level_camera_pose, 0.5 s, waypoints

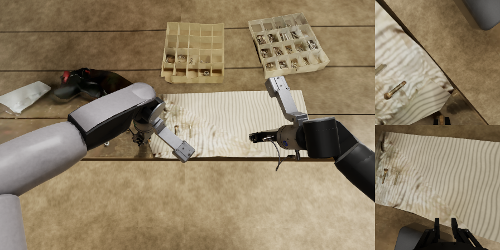R 181 747 347, -28 87 40, 95 20 24, 20. L -142 822 375, -12 98 13, -61 3 -79, 11. Camera 858, -2 89 46, 100 2 0
R545687337472587540595520524020 L464706344488598513439503421011

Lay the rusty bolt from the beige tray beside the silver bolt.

R545687337472587540595520523020 L493705351503597525405511469004
